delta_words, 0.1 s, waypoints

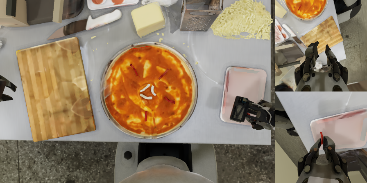R 268 783 -75, -37 93 -1, 30 13 94, 7. L -398 551 -4, 41 90 -15, -34 0 -94, 20. Camera 833, -11 99 -1, 99 11 0

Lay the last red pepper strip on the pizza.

R left 5 up 7 near 1 tipnear 1 close 7 L right 0 tipaway 0 open 1
